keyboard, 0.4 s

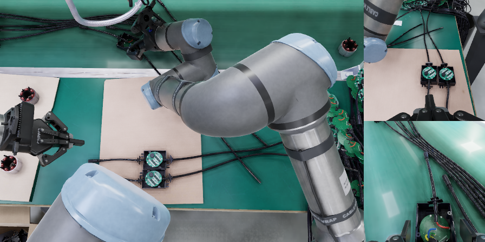R -185 956 618, -69 64 34, 44 -1 90, 65. L -265 787 231, 76 65 5, 7 0 -100, 0. Camera 973, -2 94 34, 100 2 0

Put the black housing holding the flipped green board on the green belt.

R> d35 r6 s17 x9 L> x1
